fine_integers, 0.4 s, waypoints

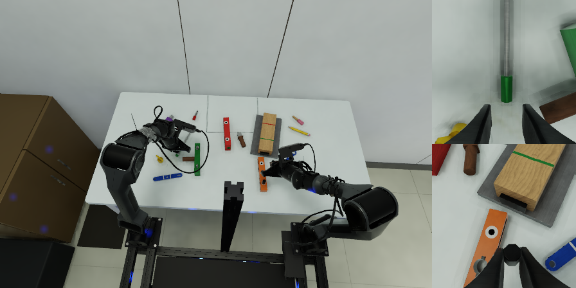R 265 -190 83, 59 24 -77, 32 -95 -5, 13. L 330 227 57, 9 -3 -100, -36 -93 0, 27. Camera -179 21 1016, 49 3 -87, 4 -100 -1
26473,-19016,8274,-27797,-4308,-9854,1340,33017,22693,5666,30695,-5658,1502,2702

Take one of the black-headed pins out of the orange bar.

22040,-27667,6099,-29912,-9813,-3902,0,32999,22686,5649,30694,-5662,1495,2786
